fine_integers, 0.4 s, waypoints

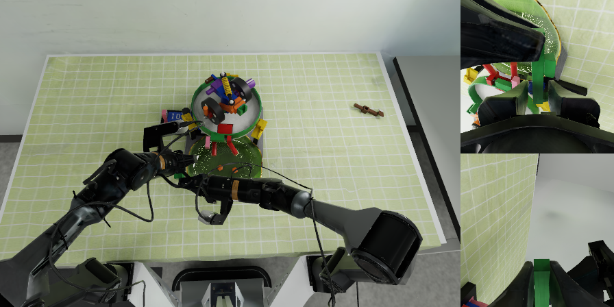R 214 88 197, 24 93 -29, -15 32 93, 11. L 271 100 207, 40 -29 -87, -1 95 -33, 23. Camera -3 1 868, 41 -4 -91, -4 -100 3
21416,8809,19700,287,23164,16803,1138,27069,10011,20738,-1128,26965,-4480,2269

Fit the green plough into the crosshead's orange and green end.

21374,8756,19653,419,23130,16777,0,25149,12088,24738,-1177,27039,-4508,2318
